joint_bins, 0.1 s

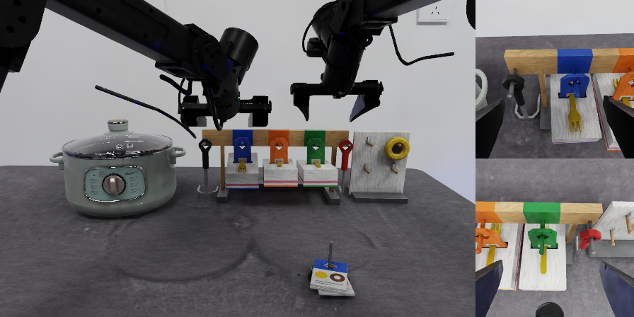R joints 18 114 108 -46 12 15, 508 -184 210, 64 -2 -77, -3 -100 0, 87. L joints -39 116 96 -15 -32 -21, 496 27 197, 87 -1 -50, -2 -100 0, 87. Camera -224 -15 309, 97 3 -25, 3 -100 0

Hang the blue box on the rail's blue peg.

128 128 128 128 128 128 255 128 128 128 128 128 128 254
